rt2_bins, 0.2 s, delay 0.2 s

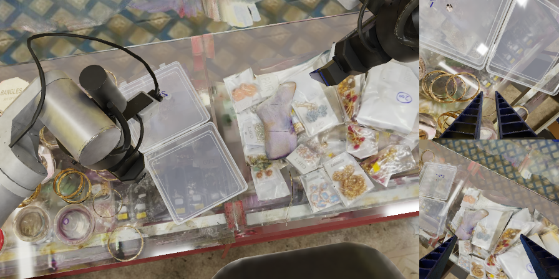R 455 -218 202, 30 32 -90, 51 -85 -13, 103. L 362 148 56, -2 -15 -99, -74 -67 12, 21. Camera 134 40 966, 27 -5 -96, -16 -99 0

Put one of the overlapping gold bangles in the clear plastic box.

0 128 128 128 128 128 128 0 128 131 125 134 126 121 202
